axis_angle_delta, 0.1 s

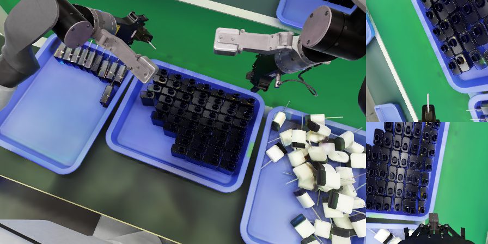R 513 -162 207, 18 32 -93, 96 15 24, 0. L 560 145 181, 60 -19 -78, -68 40 -62, 23. Camera 156 -113 763, 33 11 -94, 32 -95 0

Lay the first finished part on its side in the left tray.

right position: 0.0 0.0 0.0
left position: -1.0 3.2 -0.3; rotation: -0.52 0.48 0.71 15.6; gripper: 0.0
